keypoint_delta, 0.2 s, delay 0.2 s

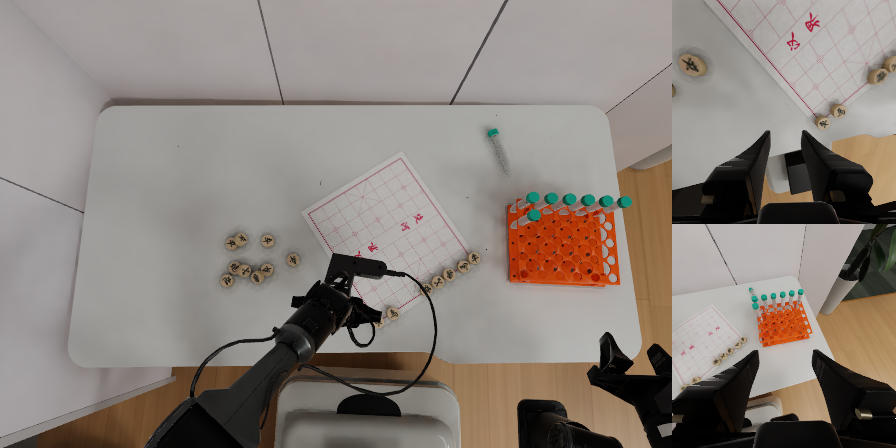R 443 666 -42, 16 67 72, 97 2 -24, 67. L 11 864 19, 12 99 1, 98 -12 -18, 38. Camera 938, 0 98 22, 100 0 0

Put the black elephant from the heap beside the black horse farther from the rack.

R500500500495499501504500499 L439498513522487555527503479
